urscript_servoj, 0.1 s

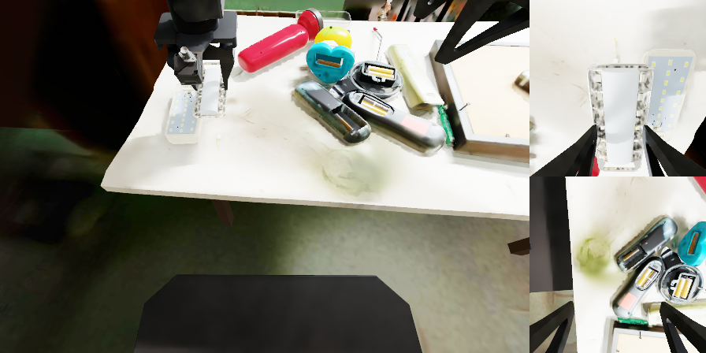R joints -113 49 100 -107 -107 29 77, 479 -154 193, 2 27 -96, 100 -7 0, 84. L joints 112 -24 -116 101 -27 -64 40, 544 116 73, 1 0 -100, -4 100 0, 45. Torso joints 280. Base. Camera 218 26 326, 51 0 -86, 0 -100 0
servoj([-1.9728, 0.8596, 1.7534, -1.8741, -1.8745, 0.4999, 1.3408]) # right
rq_move(42) # right
servoj([1.9461, -0.4107, -2.0171, 1.7642, -0.4659, -1.1254, 0.7017]) # left
rq_move(141) # left
set_torso([0.280])
set_base([0.000, 0.000, 0.0000])

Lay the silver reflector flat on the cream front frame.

rq_move(39) # right
servoj([1.9569, -0.4685, -2.0566, 1.7911, -0.5091, -1.0862, 0.7233]) # left
rq_move(156) # left
set_base([0.000, 0.000, 0.0003])
